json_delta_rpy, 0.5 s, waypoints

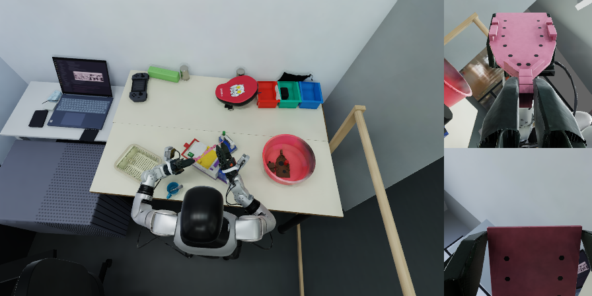R 305 -27 285, 75 43 51, 63 -21 -75, 68. L 264 82 219, 21 -88 42, -63 21 75, 9. Camera -127 -45 1083, 47 1 -88, 6 -100 2

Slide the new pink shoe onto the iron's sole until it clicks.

{"right": {"position": {"x": -0.6, "y": 1.6, "z": -0.7}, "rotation": {"roll": 0.0, "pitch": -0.1, "yaw": 0.2}, "grip": 1.00}, "left": {"position": {"x": -0.5, "y": -0.9, "z": 0.2}, "rotation": {"roll": 0.0, "pitch": 0.2, "yaw": -0.1}, "grip": 0.00}}
